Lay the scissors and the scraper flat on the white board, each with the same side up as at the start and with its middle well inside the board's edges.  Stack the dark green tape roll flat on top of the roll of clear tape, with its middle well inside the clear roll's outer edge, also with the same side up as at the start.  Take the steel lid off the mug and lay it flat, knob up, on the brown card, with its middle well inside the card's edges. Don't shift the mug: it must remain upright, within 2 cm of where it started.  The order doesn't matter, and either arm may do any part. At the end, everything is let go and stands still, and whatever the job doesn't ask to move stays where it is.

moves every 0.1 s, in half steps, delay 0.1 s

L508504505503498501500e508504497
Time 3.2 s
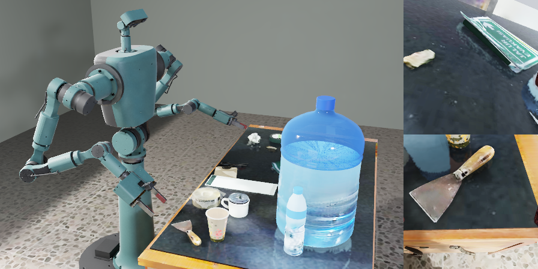C520 R463696598573563473464503407086e342676632 L554688786588533465475470408086e423684827

L533520520510494503500e531514486
L564532540521488505500e561524475
L590536565527480509500e589530465
L607536589528474513500e609528456
L615528609525468516500e627520447
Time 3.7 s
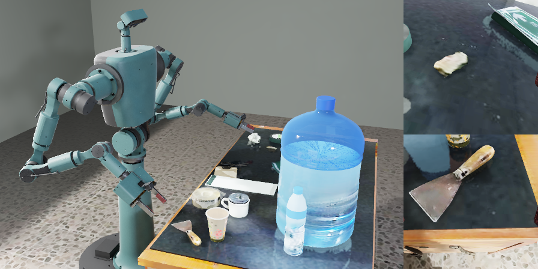C520 R463696598573563473464503407086e342676632 L569696796588543481486485402086e437688822

L609518616520464518500e633508445
L594510617515462522500e635496444
L573506607507462525500e631484444
L555502586498466524500e617474448
L536502563493474522500e597470456
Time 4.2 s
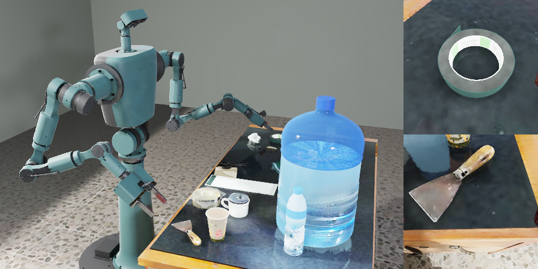C520 R463696598573563473464503407086e342676632 L592701826577562516519502402086e469689809

L523498540491480516500e573472467
L511500519493488509500e544482480
L504500505497494503500e516492490
hold
hold
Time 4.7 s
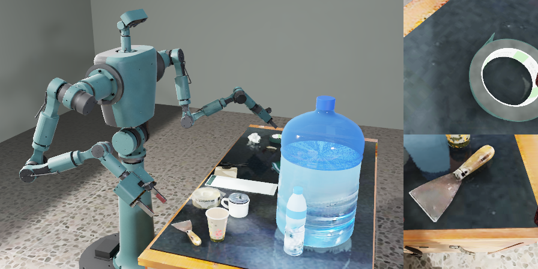C520 R463696598573563473464503407086e342676632 L596701834568570522530501405086e483684803

hold
hold
hold
hold
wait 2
L506510498500500500460
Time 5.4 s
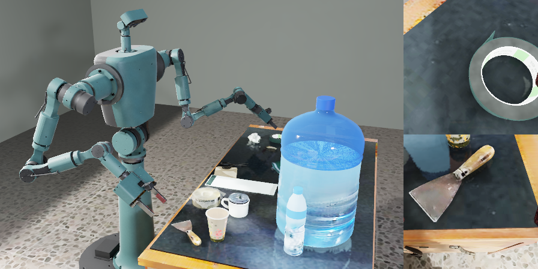C520 R463696598573563473464503407086e342676632 L596702834568570522530501405086e483684803

L510522498498500501460
L511526500498500501472
L510526498500500500491
L510526498
L508518499
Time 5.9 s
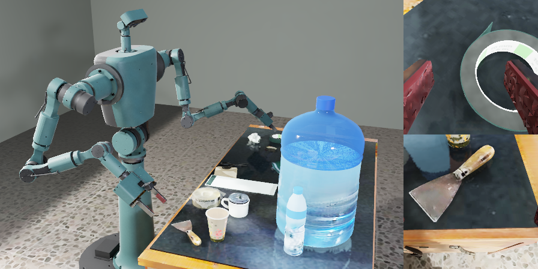C520 R463696598573563473464503407086e342676632 L599707833567571521530500405044e483684803

L508518499
L509522501
L510524503
L511524502
L511522502
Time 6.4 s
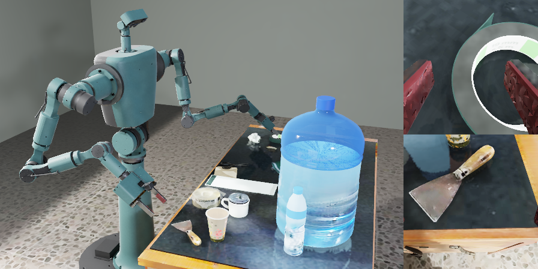C520 R463696598573563473464503407086e342676632 L601713833567571521530500405044e483684804

L505518502
L501516502
L500510500500500500460
L500504500500500500460
L500500500500500500471
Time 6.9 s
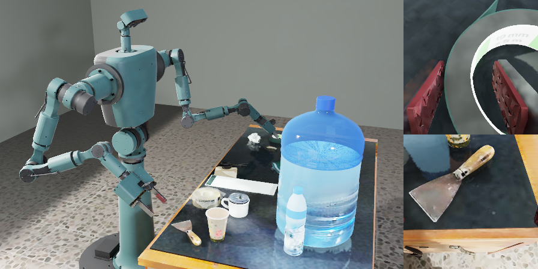C520 R463696598573563473464503407086e342676632 L602717833568571521530500405023e483684805

L500500500500500500483
L500500500500500500483
L500500500500500500483
L496488500
L492476496
L490474497
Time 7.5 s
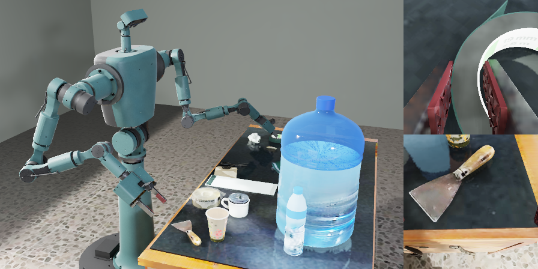C520 R463696598573563473464503407086e342676632 L602716834567571522531500405017e483684805

L490474497
L495486498
L495484498
L493478498
L493474498
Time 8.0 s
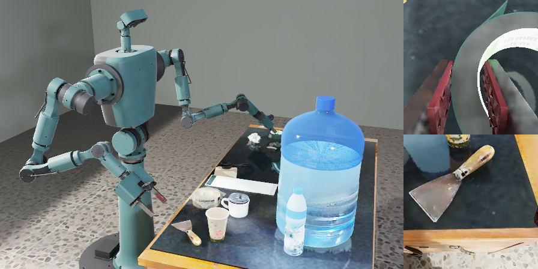C520 R463696598573563473464503407086e342676632 L599710833567571522531500405017e483684803

L492474496
L492474496
L490474497
L495482498
L495482498
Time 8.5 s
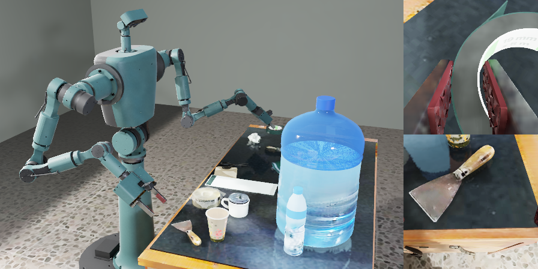C520 R463696598573563473464503407086e342676632 L597704833567571522531500405017e484684802

L493476498
L492472496
L492474496
L497486499
L500496500
